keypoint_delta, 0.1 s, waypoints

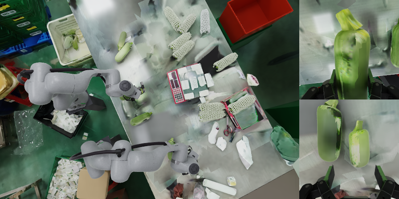R 286 1426 -326, 1 100 -1, 99 -1 16, 85. L -130 1357 180, 3 100 -1, 33 -2 -94, 59. Camera 1567, 1 100 10, 100 -1 0

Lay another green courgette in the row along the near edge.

R528529502504500496493501504 L523516421485502542509500465
